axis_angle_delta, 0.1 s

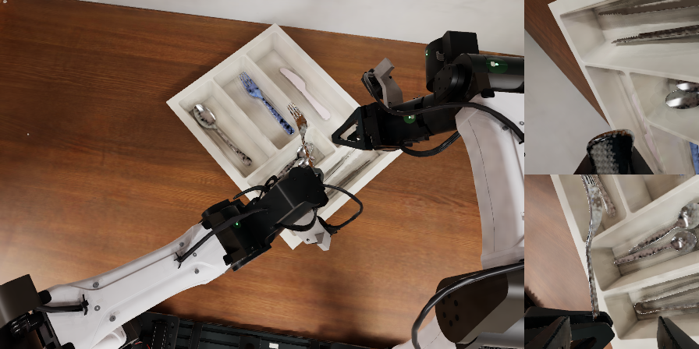R 388 -109 203, -4 65 -76, 31 -71 -63, 45. L 327 -69 151, 64 -45 -62, -22 66 -72, 14. Camera 152 6 747, 26 4 -96, 15 -99 0

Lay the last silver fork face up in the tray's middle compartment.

right position: -0.1 -3.7 -0.3; rotation: -0.97 -0.23 0.01 3.4; gripper: 4.6
left position: 1.2 1.4 0.7; rotation: 0.33 0.52 0.79 4.3; gripper: 0.0
